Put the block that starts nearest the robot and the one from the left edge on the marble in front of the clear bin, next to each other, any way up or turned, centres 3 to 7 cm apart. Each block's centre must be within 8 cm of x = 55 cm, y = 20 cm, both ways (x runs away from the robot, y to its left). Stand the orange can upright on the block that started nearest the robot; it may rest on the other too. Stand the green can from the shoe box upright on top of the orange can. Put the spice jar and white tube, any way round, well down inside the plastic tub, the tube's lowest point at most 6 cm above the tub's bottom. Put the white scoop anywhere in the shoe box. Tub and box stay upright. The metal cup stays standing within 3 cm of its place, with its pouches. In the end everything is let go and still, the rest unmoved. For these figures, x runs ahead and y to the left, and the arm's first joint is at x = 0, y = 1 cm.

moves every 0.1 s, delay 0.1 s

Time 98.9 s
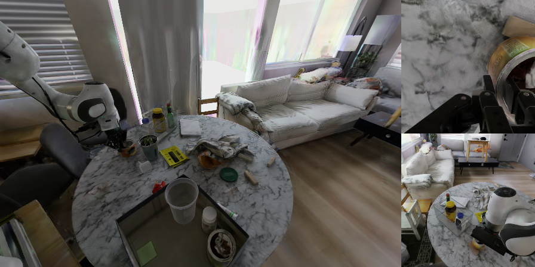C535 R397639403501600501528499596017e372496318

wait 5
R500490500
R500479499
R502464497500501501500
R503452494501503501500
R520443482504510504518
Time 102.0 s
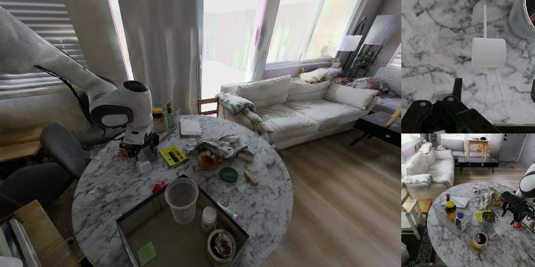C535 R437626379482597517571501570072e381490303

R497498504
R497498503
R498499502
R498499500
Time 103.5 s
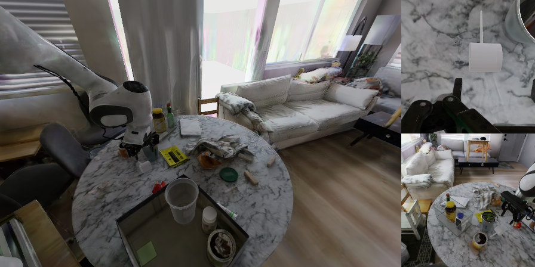C535 R437626381482596520572499569072e381491304

R498534498
R498546500499501500500
R499544500
R499543503
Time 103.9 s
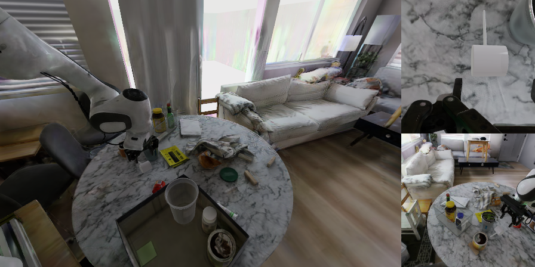C535 R435636380482596520573499568072e383493308

R499538505
R500533507
R502523507
R504520507
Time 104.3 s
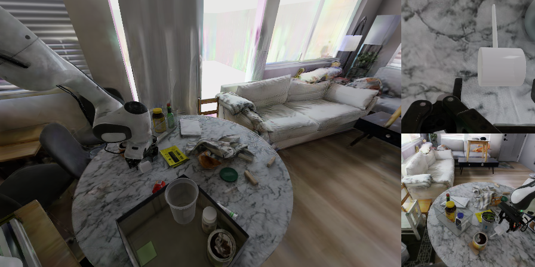C535 R433644380482596520573499568072e385497313

R504517507
R504516507
R503515507
R503514506
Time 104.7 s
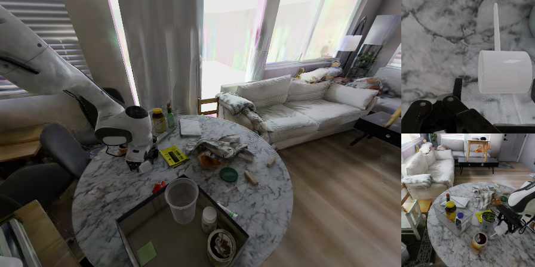C535 R433648381482596520573499568072e387499316

R503514506
R504514506
R504514506
R504512506
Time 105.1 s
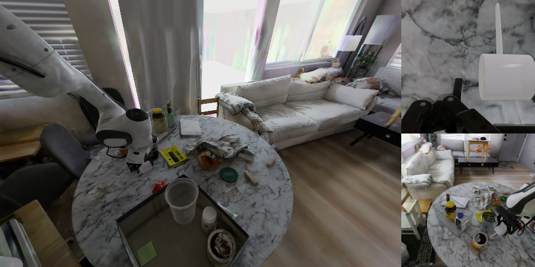C535 R433650382482596520573499568072e388500317

R504509505
R504506505
R505505504
R505504504
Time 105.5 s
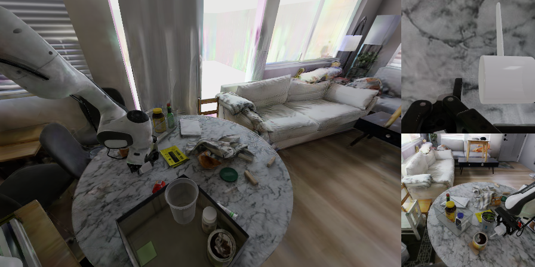C535 R433651382483596520573499568072e388501318

R504504504
R504504504
R504504504
R504504503
R504504503
R503504503
R502504503
R502504503
R502503502
R502503502
R502503502
R502503502
R502503502
R502503502
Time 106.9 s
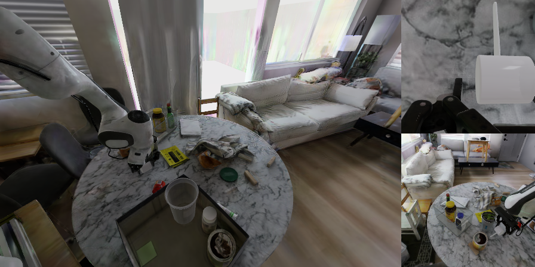C535 R433652383482596520573499568072e389502319

R501502501
hold
hold
hold
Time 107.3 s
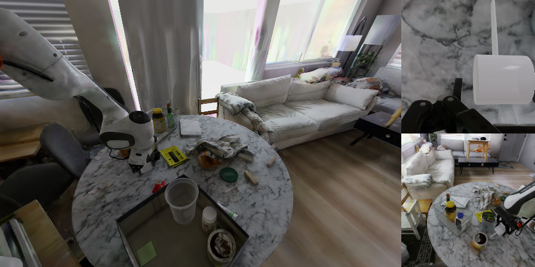C535 R434653383482596520573499568072e389502319

hold
hold
R499499500500500500460
R499499500500500500460
R500499500500500500460
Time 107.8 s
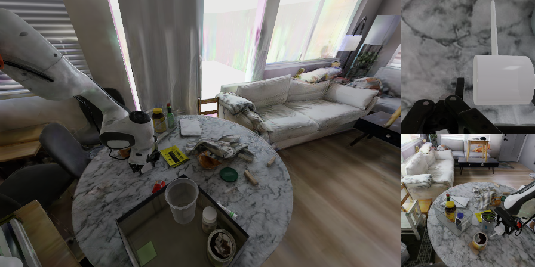C535 R434653383482596520573499568055e389502319

R500499500500500500460
R500499500500500500460
R499499499500500500460
R499499499500500500460
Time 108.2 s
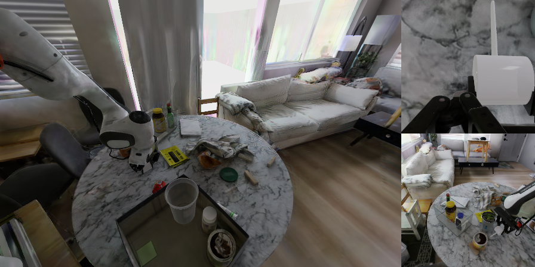C535 R434652383482596520573499568048e389502319

R499499499500500500460
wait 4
R502487496
R504475493
R513458478
R518444461
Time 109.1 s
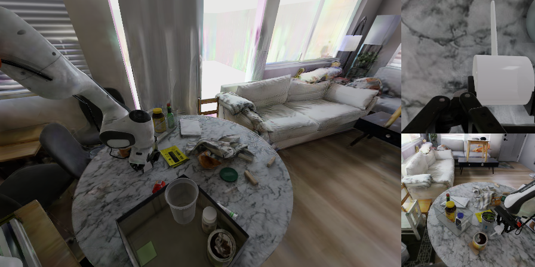C535 R437648382483596521573498569048e388499315

R524440440
R525441426
R524445418
R523449416
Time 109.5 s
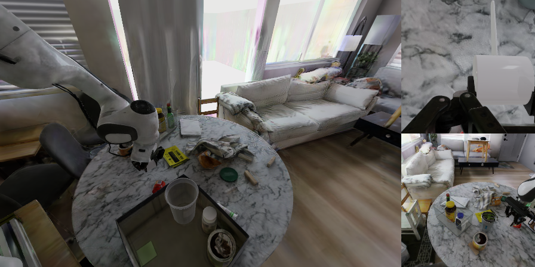C535 R447634367484596521574498568048e386493304

R522452418
R522454420
R522456421
R523458422
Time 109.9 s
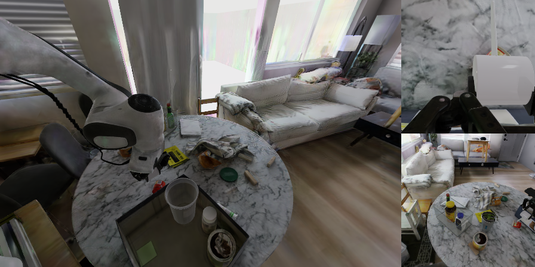C535 R459619340483596521574498568048e381487288

R525464421
R527468420
R530482419498500501490
R533494419
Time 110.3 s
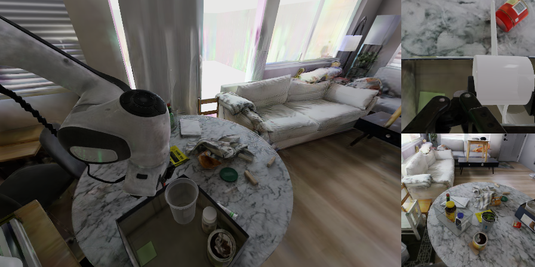C535 R468610317484596523574496567048e380485280

R529523429497499502490
R526548438496499502490
R519572460496498503490
R516587477496499502490
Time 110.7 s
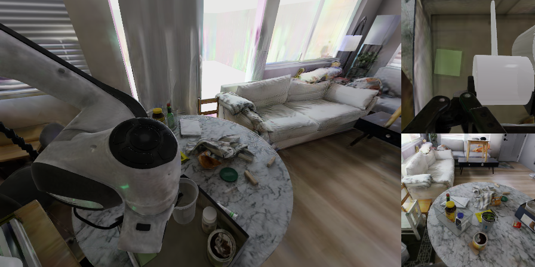C535 R473621300484596524574496567048e388488283

R512587489495499501490
R510582494495499501490
R509565497496499501490
R510550497
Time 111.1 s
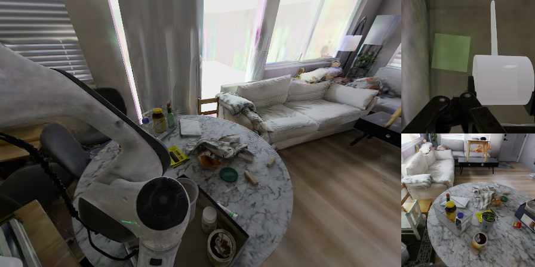C535 R473642299482596521574499567048e400495291

R511532496
R511520496
R509512497
R508508498
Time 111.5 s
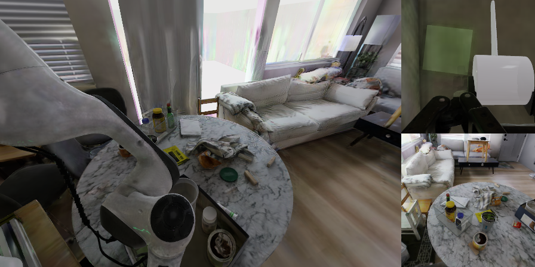C535 R474650298481596521574500567048e407500296

R507505498
R506504498
R506503498
R506503497
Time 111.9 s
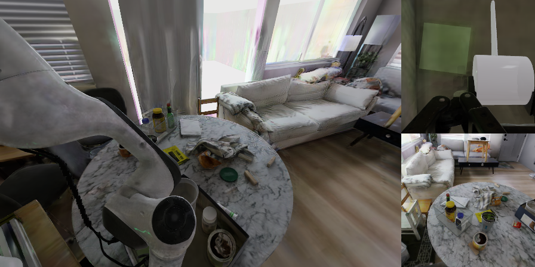C535 R475651298482596521574499567048e408501296

R505503497
R505503497
R505503497
R505503498
R505503498
R504503498
R504502498
R504502498
R503502498
R502501499
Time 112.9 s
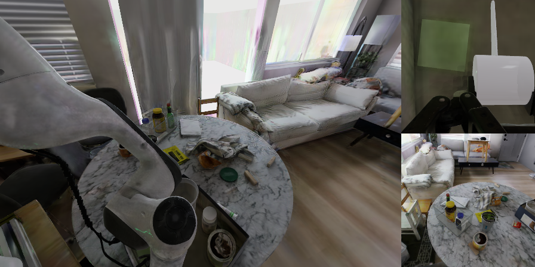C535 R476651298482596520574500567048e408501296

R502501499
R502501499
R502501499
R502501499
R502501499
R502501499
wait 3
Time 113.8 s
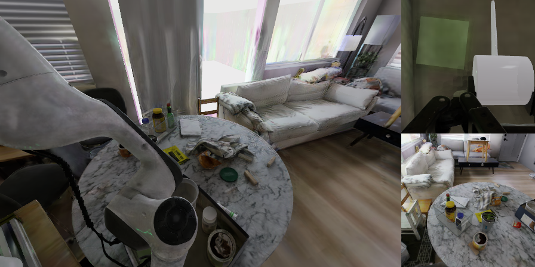C535 R476652298482596520574500567048e408502296

hold
hold
R499499501500500500522
R499499500500500500522
R499499500500500500522
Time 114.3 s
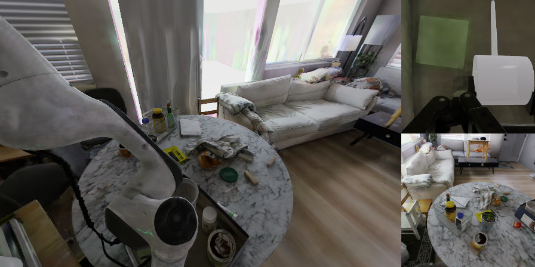C535 R476652298482596520574500567059e408502296

R500499500500500500515
R499499500500500500506
hold
hold
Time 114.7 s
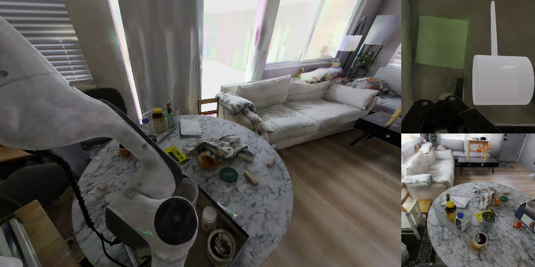C535 R477651298482596520574499568070e408501296

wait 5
R501489498
R503478496
R506462492
R507448490
R511430493497501500500
R515419498494501499500
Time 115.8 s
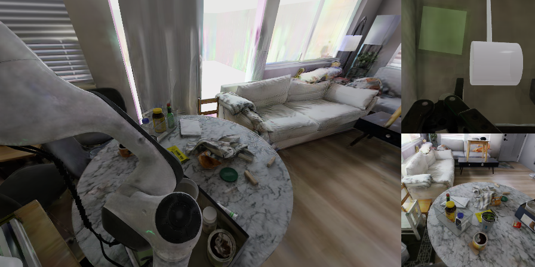C535 R480642294484597519573499568070e404498293

R524420518488501496500
R530426535483501495500
R536446554479501494500
R540465564476501493500
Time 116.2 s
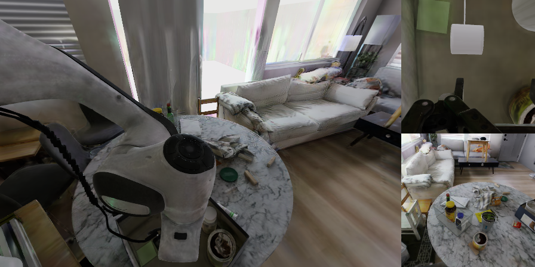C535 R491619302491599506573502569070e396493292

R544485568474501493500
R548498568473501493500
R552507567472502493500
R555511567471502492500
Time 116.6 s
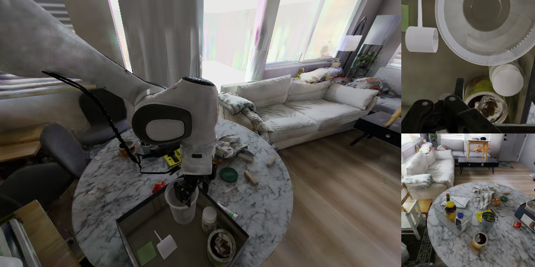C535 R502613324500599485573510568070e398498303

R558520564471502491500
R560526562471501491500
R552540537477501492500
R543551514482501494500
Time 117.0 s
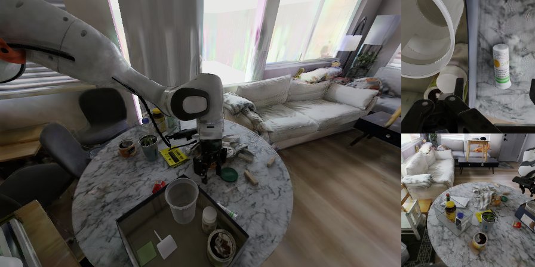C535 R516622344508592462574520564070e408517321

R531549493488501496500
R522539483492502498500
R516518487495501498500
R512503495497501497500
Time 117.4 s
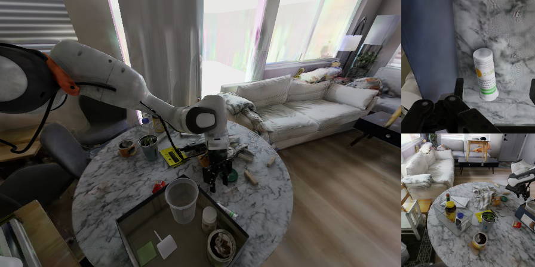C535 R521636340508589455575525562070e413529326

R507494502498500497500
R504492506498500497500
R503493505498500498500
R502494504
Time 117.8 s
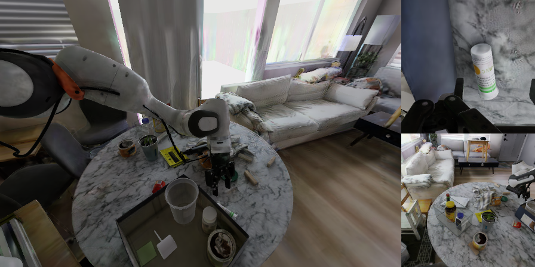C535 R523636340508589456575524562070e414531326

R501495503
R501496502
R500496502
R500496502
R500496502
R500496502
R500496502
R500496502
R500497502
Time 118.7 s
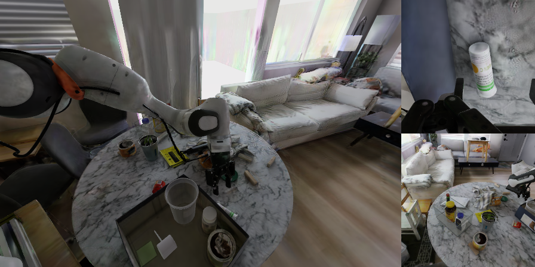C535 R523635340509589455575523562070e414531326

R499498501
hold
R499499498
R499499498
R499499498
R499499498
R499499498
hold
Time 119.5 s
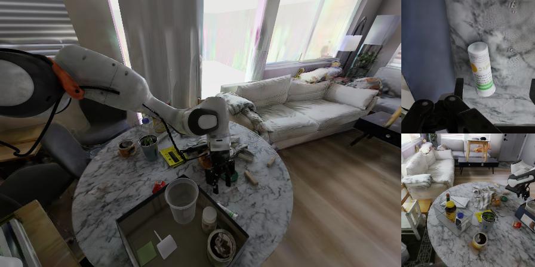C535 R523635340510589455575523562070e414531327

hold
hold
hold
hold
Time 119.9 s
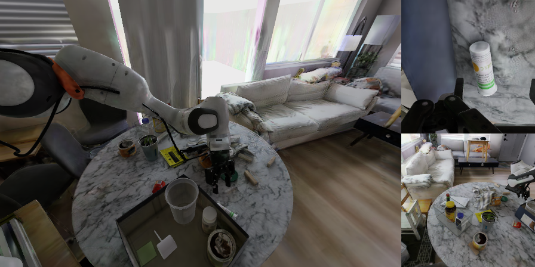C535 R523634340509588454575524561070e414531327

hold
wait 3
R499506500497500498500
R498511500495501496500
R497519499490501493500
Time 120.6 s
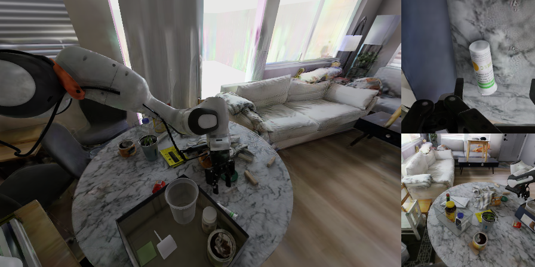C535 R523636340511586451576524560070e413533329

R497525499486502490500
R499528495485502489500
R502528492486501489500
R505520493490500492500
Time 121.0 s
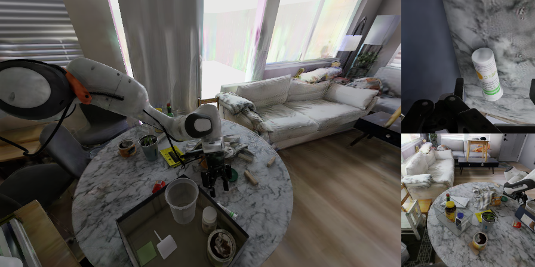C535 R521642339517578440580525555070e411538333

R508515491495500495500
R510511491499499497500
R510509490
R509509491
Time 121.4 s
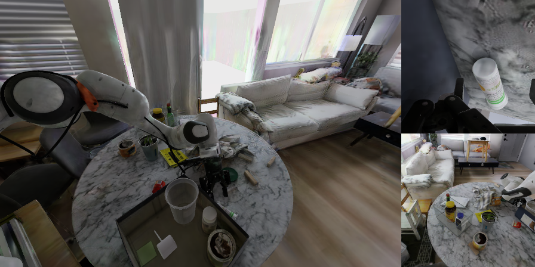C535 R522646336519573435581526553070e411543335

R507509493
R506510493
R505511493
R505511493
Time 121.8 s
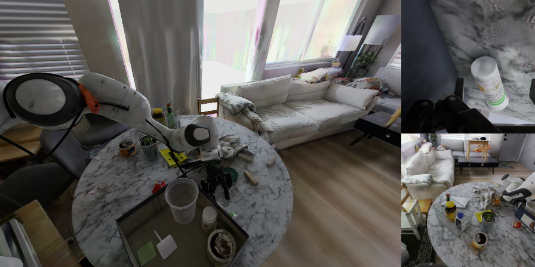C535 R523648334520573435581525553070e412544335

R504510494
R503508495
R503506497
R502505498
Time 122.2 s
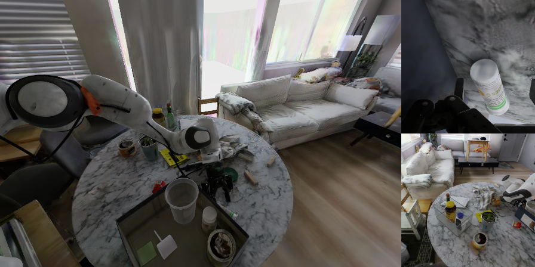C535 R523650333520573435581525553070e412545335

R502504499
R502504499
R502504499
R502504499
R502504499
R501504498
R499503498
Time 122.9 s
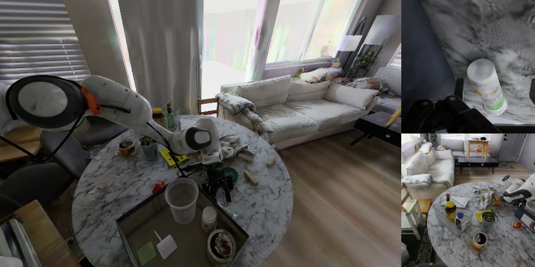C535 R524650333521574436581524554070e412545335

R498502499
R497500501
R497499502
R497499502
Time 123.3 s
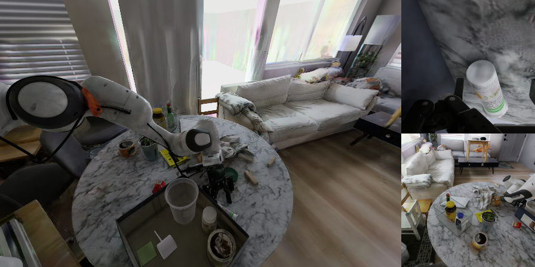C535 R525651333521574436581524554070e413545335

R497499502
R497498501
R498498501
R498497500
R498497500
R498498500
R498498500
R498498499
R498498499
R498498499
R498498500
R498498500501501501460
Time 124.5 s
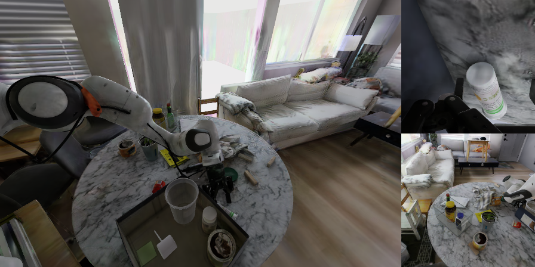C535 R524651333521574436581524554070e413545335

R498498500501501501460
R498498500500501501460
R498498500500501500460
R498498500500500500460
